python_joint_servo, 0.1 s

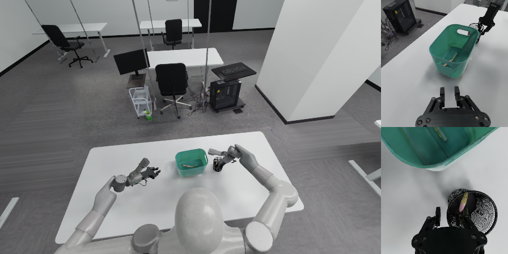R joints 81 45 -90 -76 34 44 56, 516 -181 93, 11 33 -94, 93 -36 -1, 26. L joints -53 93 63 -111 -72 15 -34, 429 259 233, 55 -67 -50, -77 -64 0, 19. Camera -74 37 1202, 68 -1 -73, -3 -100 -1
right.servo_j([1.409, 0.777, -1.569, -1.327, 0.602, 0.768, 0.984])
right.gripper.move(0.026)
left.servo_j([-0.919, 1.618, 1.100, -1.938, -1.253, 0.260, -0.587])
left.gripper.move(0.019)

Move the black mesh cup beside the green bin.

right.servo_j([1.431, 0.785, -1.569, -1.338, 0.598, 0.781, 1.001])
right.gripper.move(0.027)
left.gripper.move(0.020)
